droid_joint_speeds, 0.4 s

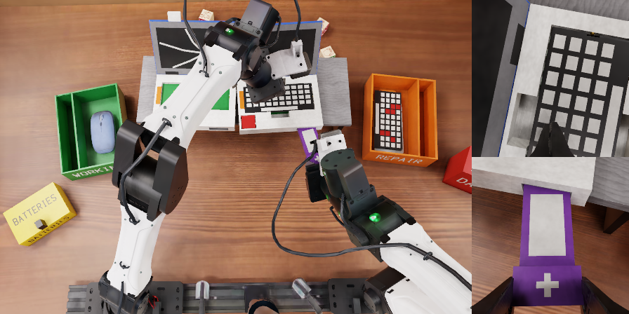R joints 30 61 25 -12 12 11, 268 -139 105, 68 15 -72, 23 -97 2, 44. L joints -30 131 120 -59 19 44, 432 -54 130, 12 -46 -88, -98 -22 -2, 0. Camera 24 27 902, 31 1 -95, -2 -100 -2

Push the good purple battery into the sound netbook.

[0.25, 0.19, 0.12, -0.05, 0.35, 0.41, 1.00, 0.00, 0.00, 0.00, 0.00, 0.00, 0.00, 1.00]
